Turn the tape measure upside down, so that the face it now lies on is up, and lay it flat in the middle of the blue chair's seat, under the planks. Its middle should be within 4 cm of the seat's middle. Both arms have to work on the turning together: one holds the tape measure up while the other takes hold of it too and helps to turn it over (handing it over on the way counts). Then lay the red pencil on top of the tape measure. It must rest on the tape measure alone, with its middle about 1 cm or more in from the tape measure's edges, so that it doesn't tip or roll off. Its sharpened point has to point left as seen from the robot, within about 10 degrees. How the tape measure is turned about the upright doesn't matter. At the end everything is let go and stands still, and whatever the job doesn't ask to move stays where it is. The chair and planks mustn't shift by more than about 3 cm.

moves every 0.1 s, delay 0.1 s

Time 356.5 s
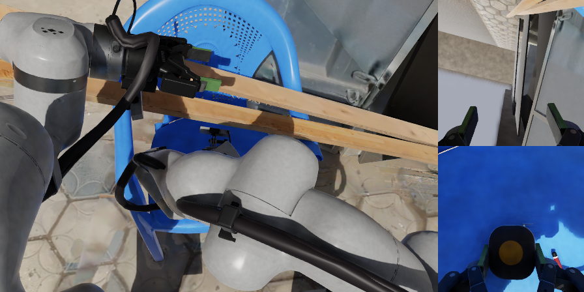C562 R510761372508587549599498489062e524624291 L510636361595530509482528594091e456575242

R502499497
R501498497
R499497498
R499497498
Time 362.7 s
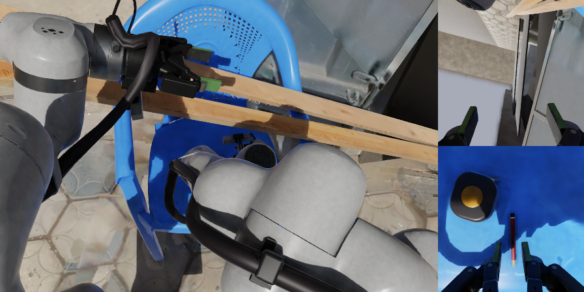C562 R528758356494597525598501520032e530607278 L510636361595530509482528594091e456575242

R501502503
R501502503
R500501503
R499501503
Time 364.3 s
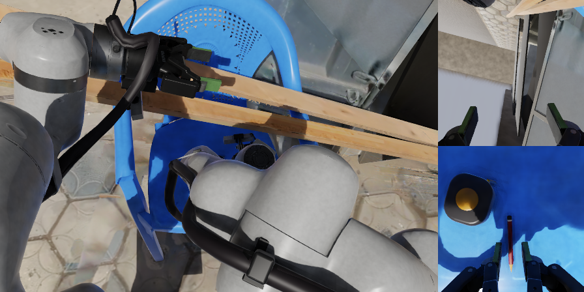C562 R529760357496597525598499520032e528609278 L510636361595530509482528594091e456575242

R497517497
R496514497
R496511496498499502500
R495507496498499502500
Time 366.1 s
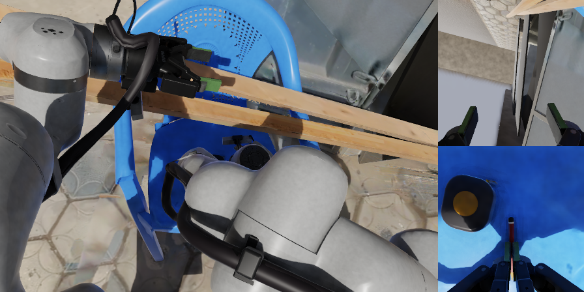C562 R526763357496597524599502511007e527612279 L510636361595530509482528594091e456575242

R500486497504528501494
R501487498505529501494
R500487498505529501494
R500488498505529502494e500495485
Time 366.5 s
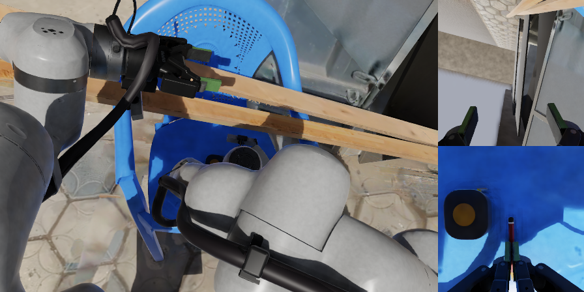C562 R524761357500596527599504484007e527611279 L510636361595530509482528594091e456575242

R500487498505529502494e496498475
R500487498506529501494
R500487498506529501494
R500490497506529500494
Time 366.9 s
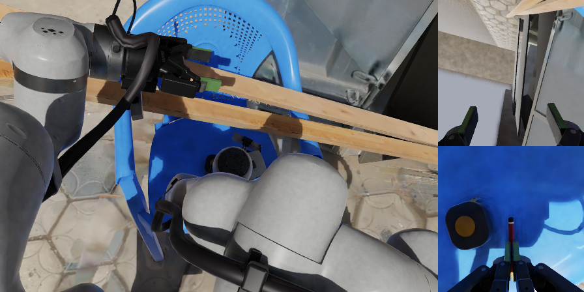C562 R522759357505596528590508457007e526611274 L510636361595530509482528594091e456575242

R500493498505529500494
R501493501506529500494e486519456
R501493503506529500494
R500492505506528500494
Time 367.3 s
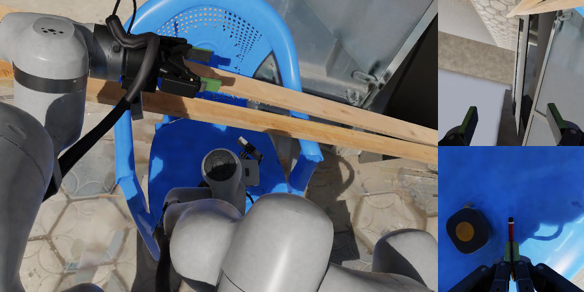C562 R521758355511595528574511434007e523615263 L510636361595530509482528594091e456575242

R497491507506528501494
R494490510507528501494
R492490512508528501494
R491490515510528500494
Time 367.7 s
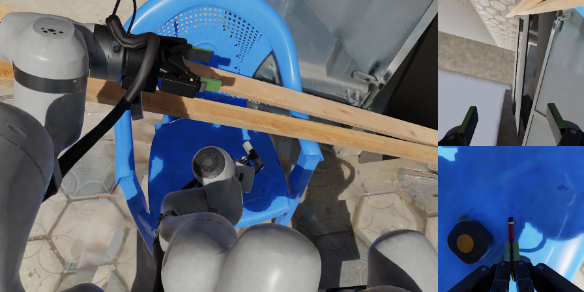C562 R520757356517595527552514416007e520620255 L510636361595530509482528594091e456575242

R490490518511528500494
R489489521512527500494e490532479
R488489524512527500494
R487490526511524499494
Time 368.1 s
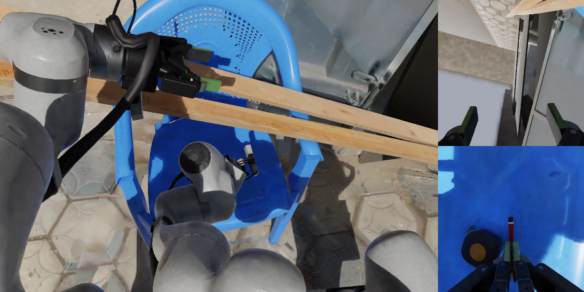C562 R518756359523593528527521406007e518627250 L510636361595530509482528594091e456575242

R486490526510521499494
R486491524509517499494
R487492521508513499494
R489493516507510499494
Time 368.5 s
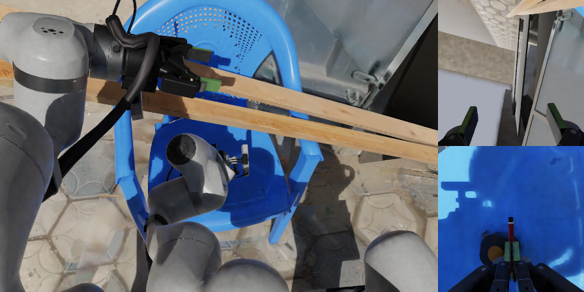C562 R516755365529591528508527404006e515634249 L510636361595530509482528594091e456575242

R490493514506508499494
R491492514506508499494
R490491514505508500494
R490491514505508500494
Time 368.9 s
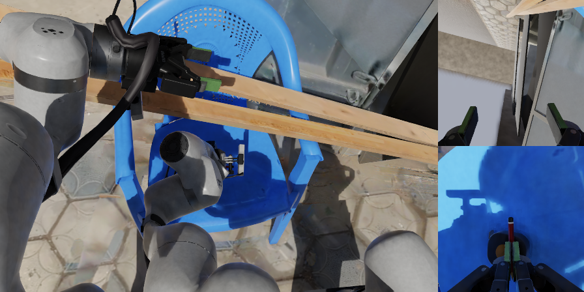C562 R514756368531590529501531405006e514638249 L510636361595530509482528594091e456575242

R490491513504507500494
R491491510504505499494
R493491507503503499494
R493491505503502499494
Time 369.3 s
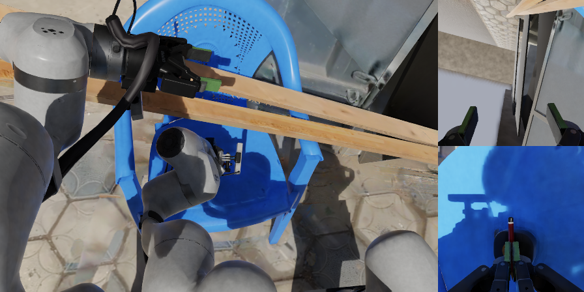C562 R513755370532590529496532405006e514640251 L510636361595530509482528594091e456575242

R494491504503502499494
R494491504503502499494
R495492502
R496495500
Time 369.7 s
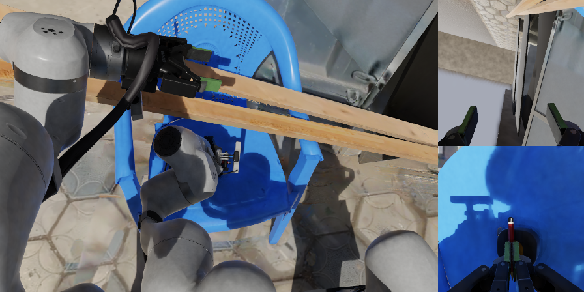C562 R512754371533589530494534406006e513641251 L510636361595530509482528594091e456575242

R498497499
Re501497499
hold
hold
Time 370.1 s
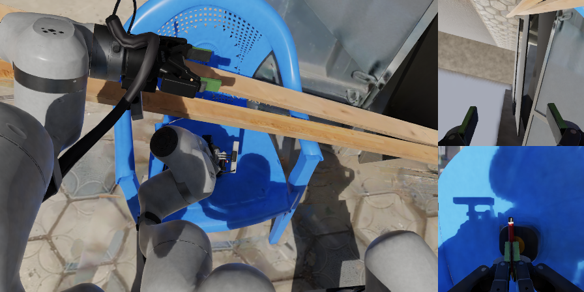C562 R511753371534589531494535407006e514641250 L510636361595530509482528594091e456575242

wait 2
R501504499
R501508499
R500510499
R500511500
R500510501
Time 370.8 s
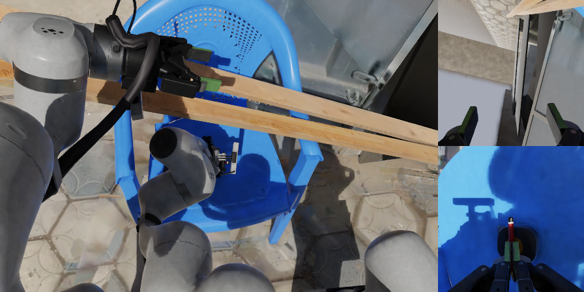C562 R512754370535589531494535406006e514641250 L510636361595530509482528594091e456575242

R499508503
R498506504
R498505504
R497505504501500502514
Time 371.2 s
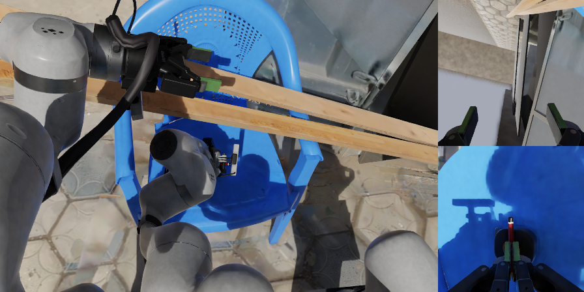C562 R512755370535588530494534406006e513641250 L510636361595530509482528594091e456575242

R497504504501499502514
R497504504501499502513
R497503502
R498500500
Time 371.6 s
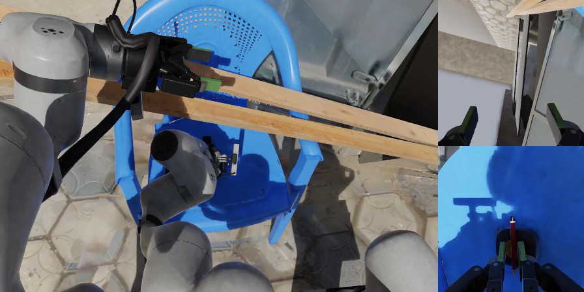C562 R512756371535588532495536407021e513642250 L510636361595530509482528594091e456575242

R498497498
R498490495
R497483492
R495477480
R495473467
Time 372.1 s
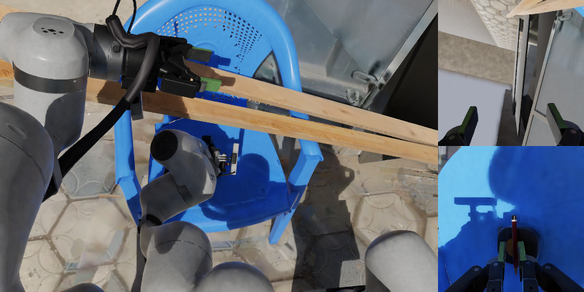C562 R511755371534588532495536407021e514641250 L510636361595530509482528594091e456575242

R498477467
R500480463e512473473
R503483464497502500500e512474477
R504483466497502500500
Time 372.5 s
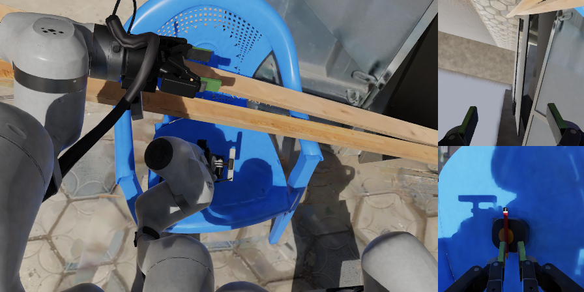C562 R508750365533588534496538407021e515638243 L510636361595530509482528594091e456575242

R504484469497502500500
R505486476497502500500
R505487478497502499540
R506488480497502499540
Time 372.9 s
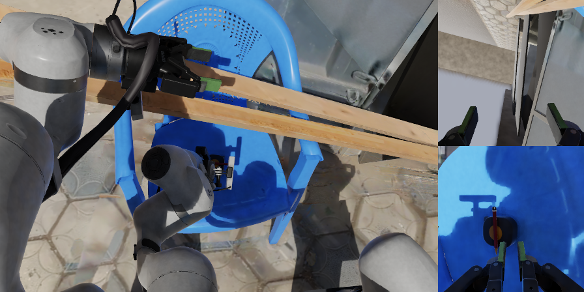C562 R507748359532588534495538408022e518634238 L510636361595530509482528594091e456575242

R505488481497501499540
R505488480497501499540
R505488480497501499540
R504488480497502500538
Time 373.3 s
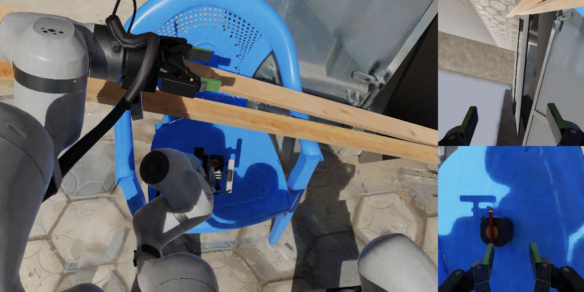C562 R507747356533588534495538407058e519633236 L510636361595530509482528594091e456575242

R504489482497502500528
R505490485497502500518
R506491488497502499508
R506491489497501499500
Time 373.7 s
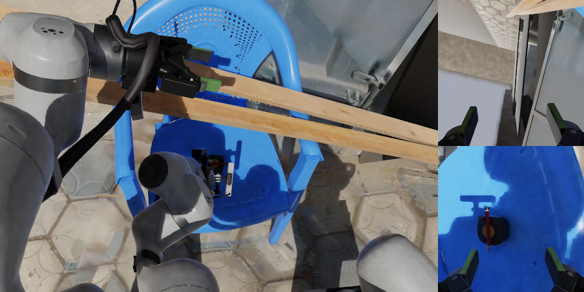C562 R507746354533588534495538407091e519632234 L510636361595530509482528594091e456575242

R505491490497501499500
R505491490497501500500
R504492491497501500500
R502495493
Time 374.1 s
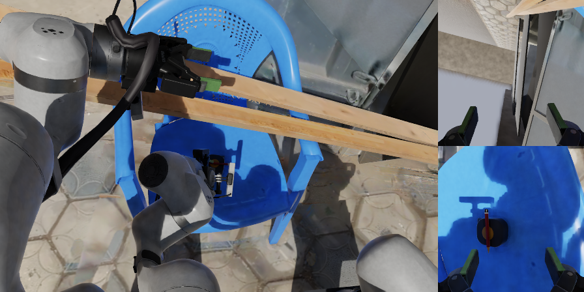C562 R508745353534588533495537407091e520631234 L510636361595530509482528594091e456575242

R501498496
hold
hold
R500501502
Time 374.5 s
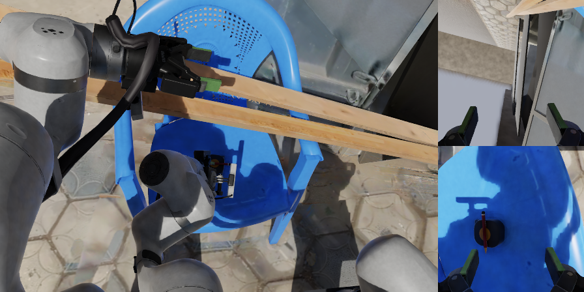C562 R508744351533589531494535406091e521629233 L510636361595530509482528594091e456575242

R499501502
R499501502
R499501502
R499501502
R499501502
R499501502
R499501502
R499501502
R499501502
R500501502
R500501502
R500501502
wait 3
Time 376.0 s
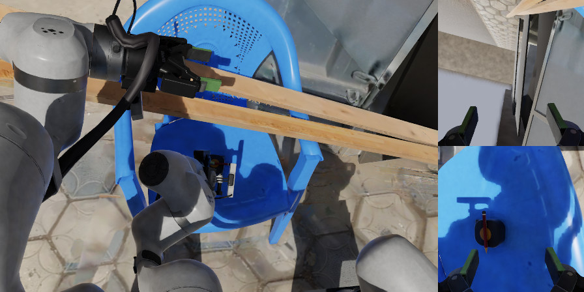C562 R508744351534589531494535407091e521630233 L510636361595530509482528594091e456575242

hold
hold
hold
hold
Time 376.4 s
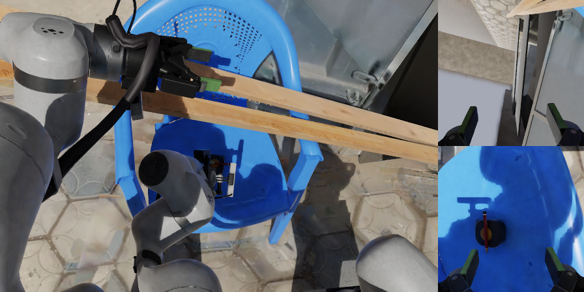C562 R508744351534589531494535407091e521630233 L510636361595530509482528594091e456575242

hold
hold
hold
hold
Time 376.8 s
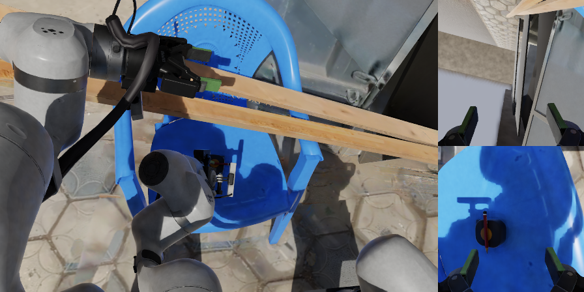C562 R508744352534589531494535407091e521630233 L510636361595530509482528594091e456575242

hold
hold
hold
hold
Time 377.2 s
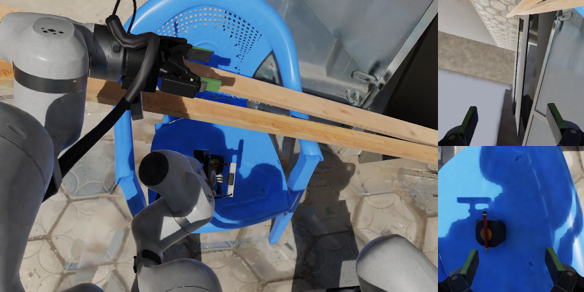C562 R508744351534589531494535407091e521630233 L510636361595530509482528594091e456575242

done
